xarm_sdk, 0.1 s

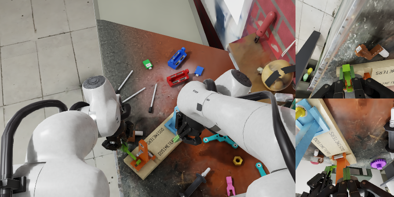R 443 -154 142, -1 46 -89, -97 -22 -11, 1. L 499 25 49, -23 -14 -96, 52 -85 0, 15. Camera 2 62 1208, 50 -13 -86, -25 -97 0
right.set_servo_cartesian([443.0, -154.2, 142.3, -173.0, 26.9, -73.8])
right.set_gripper_position(8)
left.set_servo_cartesian([499.5, 25.2, 48.8, 179.8, 15.8, 31.5])
left.set_gripper_position(146)

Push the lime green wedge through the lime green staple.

right.set_servo_cartesian([441.0, -151.4, 120.8, -174.8, 28.9, -84.1])
right.set_gripper_position(13)
left.set_servo_cartesian([498.6, 25.5, 50.8, 179.9, 15.7, 31.5])
left.set_gripper_position(0)
